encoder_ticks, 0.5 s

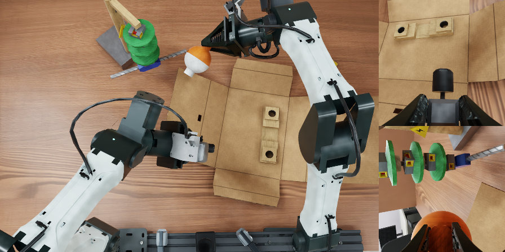R joints 12 127 116 -54 -59 22, 461 -14 203, 5 90 -44, 9 -44 -89, 21. L joints -28 73 45 -30 39 65, 217 18 150, 9 -73 -67, -96 12 -26, 22. Camera 20 2 890, 32 4 -95, -1 -100 -5
2182,3496,3364,1436,1372,2300,21,1730,2876,2564,1705,2496,2783,22

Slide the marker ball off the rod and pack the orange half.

2189,3447,3295,1463,1329,2452,0,1589,2956,2563,1834,2425,2665,0
